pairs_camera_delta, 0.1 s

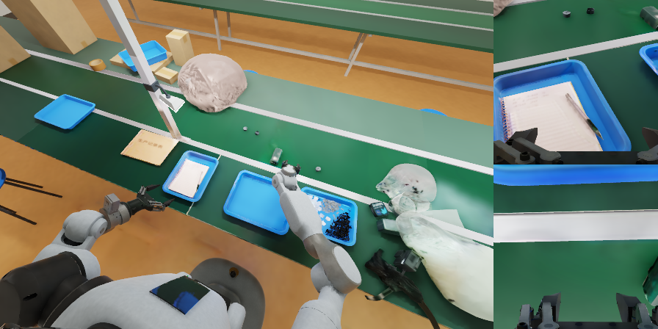R 259 -9 1025, 33 -29 90, -91 -35 22, 54. L -352 120 806, 50 -26 82, 78 54 -30, 102. Camera 922, -2 -51 -86

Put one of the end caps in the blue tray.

R: position x=+33 y=+6 z=-3 rotation rx=-1.0 ry=+0.1 rz=+1.3 grip=-1
